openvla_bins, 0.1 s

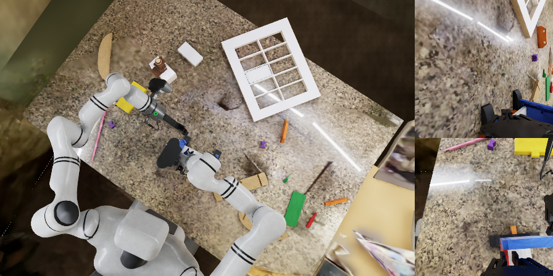R -95 81 1062, -27 2 96, 49 -86 15, 16. L -85 -19 1109, 58 46 67, 64 25 -72, 3. Camera 1163, 1 -11 -99

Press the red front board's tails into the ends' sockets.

129 133 121 124 121 139 63 133 123 126 130 125 127 16
